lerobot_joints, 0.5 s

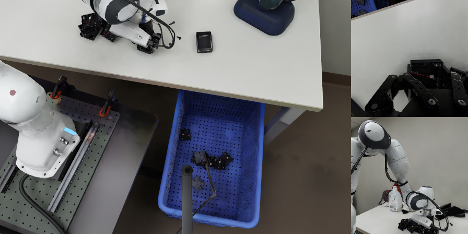R joints -10 12 -12 -146 6 159 -20, 413 -183 26, 0 0 -100, 16 99 0, 59. Camera -152 -481 831, 37 12 -92, 30 -95 0
{"j1.pos": -10.5, "j2.pos": 12.2, "j3.pos": -12.4, "j4.pos": -146.3, "j5.pos": 6.2, "j6.pos": 158.7, "j7.pos": -20.1, "grip.pos": 66}

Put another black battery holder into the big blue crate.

{"j1.pos": -9.8, "j2.pos": 1.6, "j3.pos": -14.1, "j4.pos": -146.4, "j5.pos": 0.1, "j6.pos": 148.5, "j7.pos": -15.7, "grip.pos": 21}
